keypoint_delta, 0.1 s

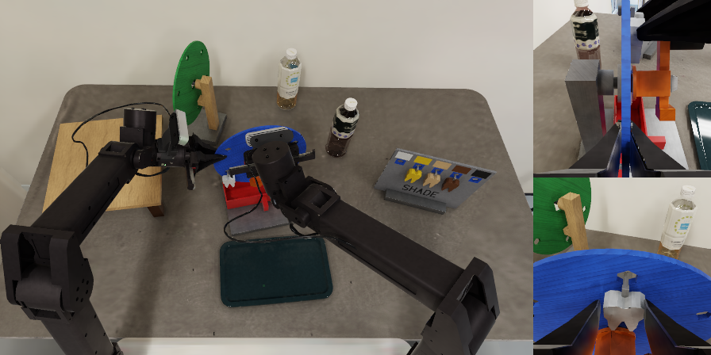R 5 624 434, -20 45 87, 97 -1 23, 33. L -93 665 434, 91 37 20, 22 -1 -98, 5. Camera 873, 1 87 50, 100 -1 0

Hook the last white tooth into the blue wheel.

R500500500491500498508500502 L500500500499500505501500495
